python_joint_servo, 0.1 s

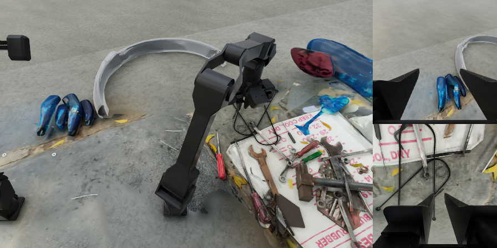R joints -36 121 99 -69 0 126, 323 -468 58, -2 1 -100, -29 96 2, 21. L joints 0 71 74 -45 0 1, 353 229 268, 74 0 -67, -1 -100 -1, 86. Camera -243 -249 674, 62 -3 -78, -3 -100 1
right.servo_j([-0.634, 2.118, 1.730, -1.208, 0.001, 2.206])
right.gripper.move(0.021)
left.servo_j([-0.003, 1.243, 1.288, -0.786, -0.003, 0.013])
left.gripper.move(0.086)

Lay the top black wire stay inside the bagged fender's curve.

right.servo_j([-0.672, 2.167, 1.691, -1.126, -0.003, 2.154])
